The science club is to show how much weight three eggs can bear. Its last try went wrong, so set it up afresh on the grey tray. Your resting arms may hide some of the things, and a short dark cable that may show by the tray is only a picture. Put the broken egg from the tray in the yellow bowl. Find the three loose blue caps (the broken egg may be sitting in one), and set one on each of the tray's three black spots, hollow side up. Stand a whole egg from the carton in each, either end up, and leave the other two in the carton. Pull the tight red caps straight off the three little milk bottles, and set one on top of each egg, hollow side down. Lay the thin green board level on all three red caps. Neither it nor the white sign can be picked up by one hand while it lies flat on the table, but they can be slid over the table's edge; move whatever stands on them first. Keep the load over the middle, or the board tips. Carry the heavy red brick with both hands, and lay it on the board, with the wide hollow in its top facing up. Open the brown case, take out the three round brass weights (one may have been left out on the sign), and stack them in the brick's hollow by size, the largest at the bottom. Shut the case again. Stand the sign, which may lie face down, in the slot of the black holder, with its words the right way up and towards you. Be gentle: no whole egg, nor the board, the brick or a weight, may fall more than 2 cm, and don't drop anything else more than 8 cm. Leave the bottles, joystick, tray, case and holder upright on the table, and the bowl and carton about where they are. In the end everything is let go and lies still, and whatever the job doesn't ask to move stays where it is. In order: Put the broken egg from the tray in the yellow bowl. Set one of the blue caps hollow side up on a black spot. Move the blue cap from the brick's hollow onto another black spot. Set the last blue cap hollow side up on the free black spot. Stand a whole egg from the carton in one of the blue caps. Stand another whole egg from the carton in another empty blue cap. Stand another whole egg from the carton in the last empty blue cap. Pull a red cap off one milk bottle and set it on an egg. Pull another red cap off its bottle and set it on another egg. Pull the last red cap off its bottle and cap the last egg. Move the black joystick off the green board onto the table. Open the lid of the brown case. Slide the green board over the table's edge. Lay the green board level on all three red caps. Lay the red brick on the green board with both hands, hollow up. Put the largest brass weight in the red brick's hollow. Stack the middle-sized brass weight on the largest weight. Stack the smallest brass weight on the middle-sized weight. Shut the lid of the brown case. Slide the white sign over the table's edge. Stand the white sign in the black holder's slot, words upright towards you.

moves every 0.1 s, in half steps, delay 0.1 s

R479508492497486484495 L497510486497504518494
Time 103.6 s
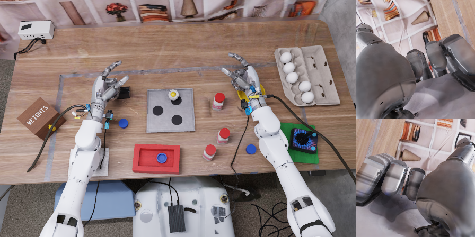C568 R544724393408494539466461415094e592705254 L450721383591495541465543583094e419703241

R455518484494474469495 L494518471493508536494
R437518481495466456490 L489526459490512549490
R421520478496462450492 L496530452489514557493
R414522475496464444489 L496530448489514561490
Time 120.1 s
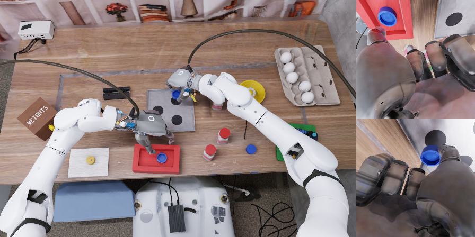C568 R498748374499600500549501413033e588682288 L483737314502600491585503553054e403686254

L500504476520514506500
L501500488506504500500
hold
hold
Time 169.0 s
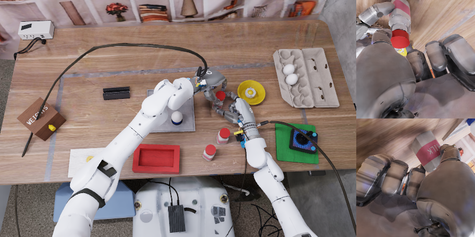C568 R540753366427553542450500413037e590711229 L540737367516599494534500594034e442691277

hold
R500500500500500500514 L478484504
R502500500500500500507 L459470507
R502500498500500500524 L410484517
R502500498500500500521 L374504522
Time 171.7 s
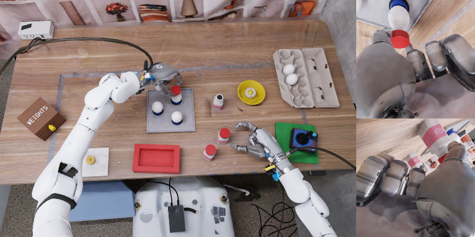C568 R554746328418553522474500403062e607696204 L497739374516598494533500594034e421686273

L500544494
L500534494
L502520496498498502520
L502512496498498502520
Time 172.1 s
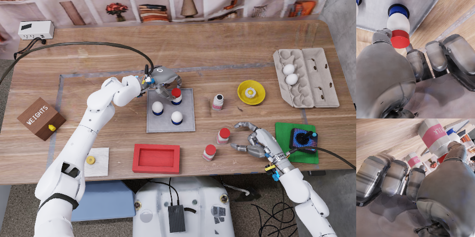C568 R554746328418553522474500403062e607696204 L497745374516599494533500594035e422687273

L500506496500500500512
L500506496
L498506496
L496506498
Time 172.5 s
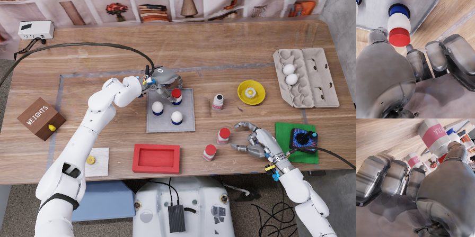C568 R554746328418553522474500403062e607696204 L497745373517598495533500595048e422687273

L496506498
L498506498
L498504498
L498504498
L498506498
L498506498
L498504498
L498504498
L498504498
L498504498
L507480492
L517456487498498500500
L549456460500492498500
L574472432500488496500
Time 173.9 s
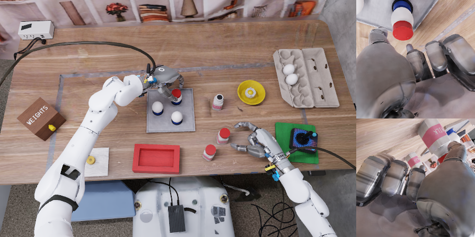C568 R554746328418553522474500403063e607696204 L499740372516599495531500595048e422689270

L598486399496488494505
L605484392497488492505
L609478392499488492500
L605480392498488494500
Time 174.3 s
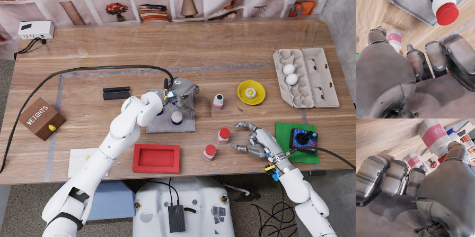C568 R554746328418553522474500403063e607696204 L517736356520598496521500598051e425699258

L607480392497488492500
L607480392497488492500
L587486409496490494500
L570490425496494494500
